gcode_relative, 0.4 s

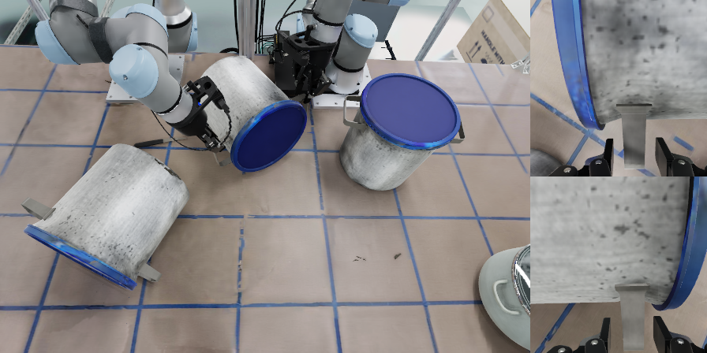R 408 -76 168, -18 37 -91, 85 53 5, 40. L 254 162 193, 15 -13 -98, -84 -53 -6, 40. Camera 867 4 795, -49 6 -87, 2 100 6

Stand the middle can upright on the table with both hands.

T1 G91 G1 X-1.2 Y2.0 Z-6.1 A0.3 B0.3 C0.0 S39.7
T2 G91 G1 X0.7 Y-0.9 Z-6.1 A-0.3 B0.0 C0.1 S39.7
